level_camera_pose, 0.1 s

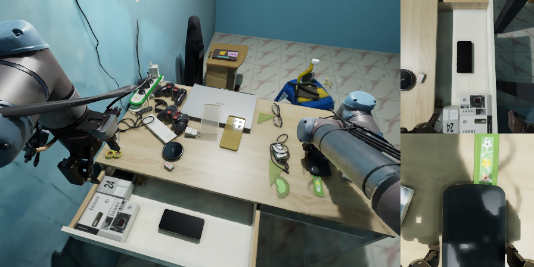R 485 753 487, 0 100 0, -99 0 15, 88. L -222 452 265, 10 100 -3, -26 0 -97, 88. Camera 762, 0 78 63, 100 -1 0
R621688372500600500401500515088 L445613316510600497474500403088

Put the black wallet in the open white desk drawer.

R621689371500600500401500516057
